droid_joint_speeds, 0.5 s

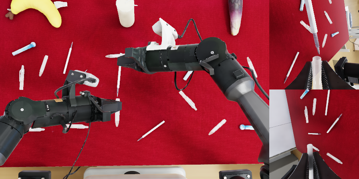R joints 21 113 -78 68 52 -13, 360 20 213, 5 85 -53, -8 -52 -85, 5. L joints -20 90 -46 -71 49 38, 250 42 206, 8 -81 -58, -20 -58 79, 10. Camera 257 -10 853, 5 0 -100, -2 -100 -1

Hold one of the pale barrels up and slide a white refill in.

[0.02, -0.04, 0.07, 0.03, -0.03, -0.03, 1.00, 0.00, 0.00, 0.00, 0.00, 0.00, 0.00, 1.00]
